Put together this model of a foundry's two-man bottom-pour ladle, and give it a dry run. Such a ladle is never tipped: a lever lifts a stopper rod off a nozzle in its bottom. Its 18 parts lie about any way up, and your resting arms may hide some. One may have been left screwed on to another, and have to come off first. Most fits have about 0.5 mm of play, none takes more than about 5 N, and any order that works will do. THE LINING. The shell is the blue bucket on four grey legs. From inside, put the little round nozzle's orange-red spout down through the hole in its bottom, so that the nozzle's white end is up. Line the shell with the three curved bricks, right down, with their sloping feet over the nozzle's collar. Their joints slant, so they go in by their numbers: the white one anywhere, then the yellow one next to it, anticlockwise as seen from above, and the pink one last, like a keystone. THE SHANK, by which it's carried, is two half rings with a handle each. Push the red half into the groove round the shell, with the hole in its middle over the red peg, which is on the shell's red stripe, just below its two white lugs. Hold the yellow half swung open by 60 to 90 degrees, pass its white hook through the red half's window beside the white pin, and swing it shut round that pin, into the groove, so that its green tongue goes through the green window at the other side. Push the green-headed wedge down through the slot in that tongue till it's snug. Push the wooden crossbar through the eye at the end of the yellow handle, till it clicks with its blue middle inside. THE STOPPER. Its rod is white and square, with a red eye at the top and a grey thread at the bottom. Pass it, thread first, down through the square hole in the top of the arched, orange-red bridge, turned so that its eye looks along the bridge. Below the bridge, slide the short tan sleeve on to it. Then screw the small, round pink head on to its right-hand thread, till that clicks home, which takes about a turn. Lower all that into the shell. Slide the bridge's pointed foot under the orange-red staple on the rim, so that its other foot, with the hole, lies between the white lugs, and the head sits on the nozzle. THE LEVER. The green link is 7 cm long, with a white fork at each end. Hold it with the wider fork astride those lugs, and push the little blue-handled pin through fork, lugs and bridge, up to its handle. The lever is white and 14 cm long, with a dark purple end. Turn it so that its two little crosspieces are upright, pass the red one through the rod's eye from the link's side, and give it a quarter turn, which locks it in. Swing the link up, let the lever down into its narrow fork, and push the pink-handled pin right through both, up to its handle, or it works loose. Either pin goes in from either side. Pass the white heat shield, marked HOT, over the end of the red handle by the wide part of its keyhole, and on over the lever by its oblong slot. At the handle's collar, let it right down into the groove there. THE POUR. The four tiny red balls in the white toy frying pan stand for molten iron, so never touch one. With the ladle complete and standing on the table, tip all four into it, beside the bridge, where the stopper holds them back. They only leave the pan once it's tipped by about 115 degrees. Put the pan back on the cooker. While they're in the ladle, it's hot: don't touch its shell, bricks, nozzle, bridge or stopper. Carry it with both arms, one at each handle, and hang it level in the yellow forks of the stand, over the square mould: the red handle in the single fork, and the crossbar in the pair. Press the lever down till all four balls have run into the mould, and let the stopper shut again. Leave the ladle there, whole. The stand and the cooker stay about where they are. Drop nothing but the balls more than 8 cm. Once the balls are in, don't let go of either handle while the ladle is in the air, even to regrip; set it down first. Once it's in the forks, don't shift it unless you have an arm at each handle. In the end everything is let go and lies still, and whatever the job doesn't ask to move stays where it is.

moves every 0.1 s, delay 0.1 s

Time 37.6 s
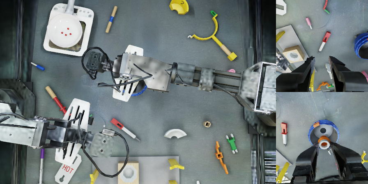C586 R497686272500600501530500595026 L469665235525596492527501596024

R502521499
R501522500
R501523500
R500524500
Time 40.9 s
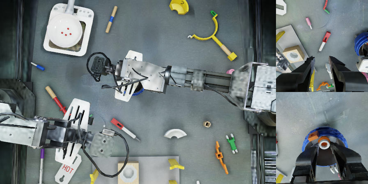C586 R497702272500600501530499595026 L469665235525596492527501596024

R502502499
R501502499
hold
hold
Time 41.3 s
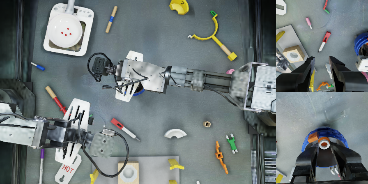C586 R498702272500600501530499595026 L469665235525596492527501596024

R500500499500500500514 L478491505
L457482509
L441479512
R500500501500500500493 L436482513
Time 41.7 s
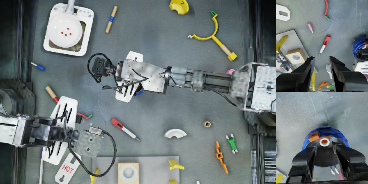C586 R498702272500600501530499595036 L460660237526596492527501596024

R500490501500500500493 L458492509
R501480501500500500495 L480499505
R499467501 L495503502
R496457501 L498503501
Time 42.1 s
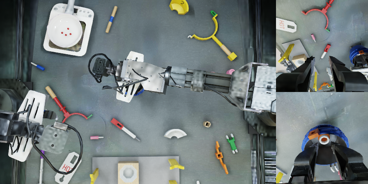C586 R499700272503600500530499595030 L447656239527596492527500596024

R499449493500499504500 L500503501
R503446485500497504500 L500503501
R514456464498493504500 L500503501
R523469447497490504500 L500503500
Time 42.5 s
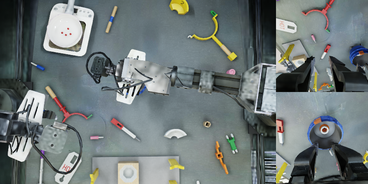C586 R501686267502600500527500596030 L447656239526596492527500596024

R535486439496488503500 L501502500
R541495439496487503500
R546503446496488503500
R550508450496488502500
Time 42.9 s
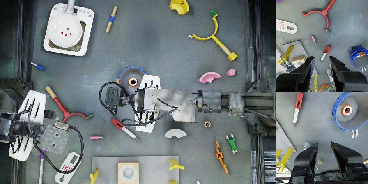C586 R515684246500600495513505599030 L447657239525596492527501596024

R554512456496489501500
R557515459496490501500
R538510475498493501500
R517504489499497501500
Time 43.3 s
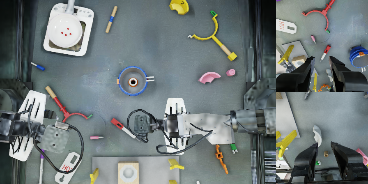C586 R533689233500600492500508600030 L447657239526596492526501596024

R504501499
hold
hold
hold
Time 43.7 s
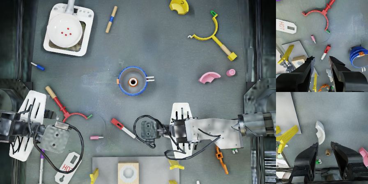C586 R534689232500600491500509600030 L447657239526596492526501596024

R499506501
R499512501
R499515501500499500500
R500517501
R501517500
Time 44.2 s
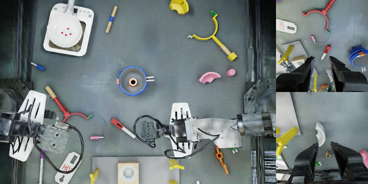C586 R534692232499600491499509600030 L447657239526596492526501596024

R500517500
R501516500
R501516499
R501514499
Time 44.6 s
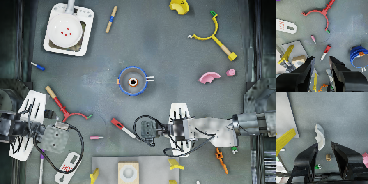C586 R534697232498600491499509600030 L447657239526596492526501596024

R501514498
R501510499
R501507499
R501504499
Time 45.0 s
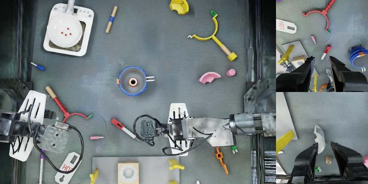C586 R533699232498600491500509600030 L447657239526596492526501596024

R501504499
R501503499
R501504499
R500503499
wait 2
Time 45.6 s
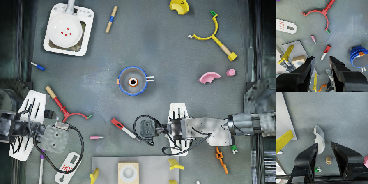C586 R534700232500600491499509600030 L447657239526596492526501596024

hold
hold
R500500500500500500471
R500500500500500500471
R500500500500500500484
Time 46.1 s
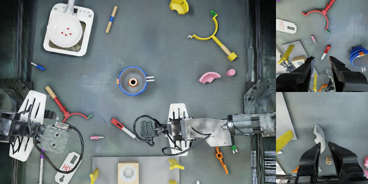C586 R534700232500600491499509600012 L447657239526596492526501596024

R500500500500500500495
R500500500500500500495
R500500500500500500495
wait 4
R500485500
R500471500
R492455505500504501495
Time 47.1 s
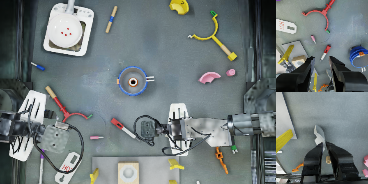C586 R534699232501600491499509600006 L447657239526596492526501596024

R484447511500509502495
R472449526500519502495
R462452539500527502495
R459460551500533501495
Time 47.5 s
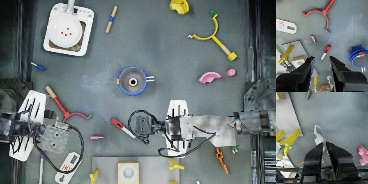C586 R529683235500600491512509599006 L447657239526596492526501596024

R459467556500534501495
R463473561500534501495
R466476564500534501495
R471483567500534501495
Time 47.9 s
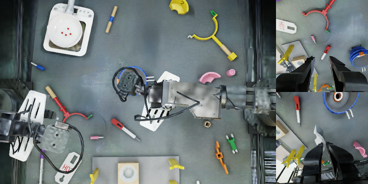C586 R514673256496600492554509584006 L447657239526596492526501596024

R475489567501533501495
R482501556501527501495
R488510543501520502495
R493516524500511502495
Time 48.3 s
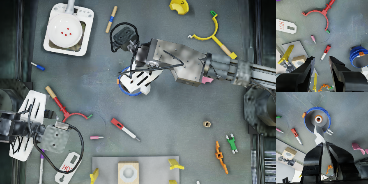C586 R507674274494600494578508562006 L447657239526596492526501596024

R495518513501505502495
R498512505
R500505504
R501500503
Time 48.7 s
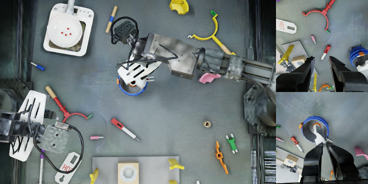C586 R505679276493600494580509559006 L447657239526596492526501596024

R501498503
R501497503
R501497503
R501498503
R501498503
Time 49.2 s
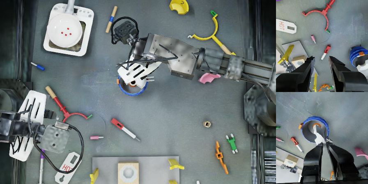C586 R505679276493600494580509559006 L447657239526596492526501596024

R501498503
R501498502
R501498501
R500498500
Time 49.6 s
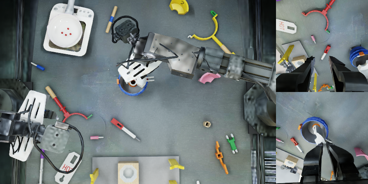C586 R506679277493600495581509558006 L447657239526596492526501596024

R499498500
R499498500
R499498500
R499498500
R499498500
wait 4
R500506500500501500495
R500513501501502500495
R500519501
R501523501
